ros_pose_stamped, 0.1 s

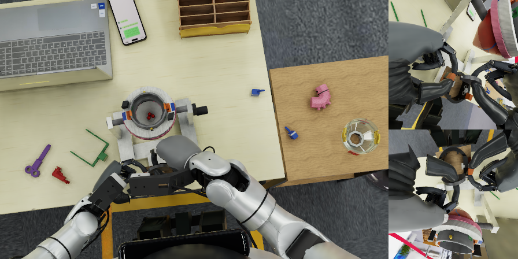R 278 36 143, -16 50 -85, 99 8 -14, 6, tips 64 101 102, 63 113 139, 46 91 76, 21 106 83, 1 113 79. L 266 63 115, -7 -98 -21, -98 3 19, 11, tips 58 -115 88, 56 -131 122, 32 -104 59, 13 -114 66, -8 -116 61. Camera 140 -43 1233, 20 -2 -98, -12 -99 0
right_pose: {position: {x: 0.2780, y: 0.0360, z: 0.1435}, orientation: {x: -0.664, y: -0.696, z: -0.132, w: 0.241}}
right_gripper: {position: 0.0063}
right_thumb: {thumb_x: 0.0638, thumb_y: 0.1010, thumb_z: 0.1024}
right_index: {index_x: 0.0629, index_y: 0.1134, index_z: 0.1392}
right_middle: {middle_x: 0.0457, middle_y: 0.0905, middle_z: 0.0756}
right_ring: {ring_x: 0.0207, ring_y: 0.1058, ring_z: 0.0831}
right_little: {little_x: 0.0010, little_y: 0.1133, little_z: 0.0787}
left_pose: {position: {x: 0.2656, y: 0.0631, z: 0.1154}, orientation: {x: 0.584, y: -0.513, z: 0.381, w: 0.501}}
left_gripper: {position: 0.0110}
left_thumb: {thumb_x: 0.0580, thumb_y: -0.1148, thumb_z: 0.0878}
left_index: {index_x: 0.0555, index_y: -0.1311, index_z: 0.1220}
left_middle: {middle_x: 0.0319, middle_y: -0.1037, middle_z: 0.0591}
left_ring: {ring_x: 0.0129, ring_y: -0.1137, ring_z: 0.0662}
left_little: {little_x: -0.0082, little_y: -0.1156, little_z: 0.0611}

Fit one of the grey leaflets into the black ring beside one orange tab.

right_pose: {position: {x: 0.2781, y: 0.0364, z: 0.1418}, orientation: {x: -0.670, y: -0.691, z: -0.133, w: 0.236}}
right_gripper: {position: 0.0000}
right_thumb: {thumb_x: 0.0638, thumb_y: 0.1009, thumb_z: 0.1026}
right_index: {index_x: 0.0628, index_y: 0.1132, index_z: 0.1391}
right_middle: {middle_x: 0.0458, middle_y: 0.0906, middle_z: 0.0755}
left_gripper: {position: 0.0000}
left_thumb: {thumb_x: 0.0580, thumb_y: -0.1147, thumb_z: 0.0881}
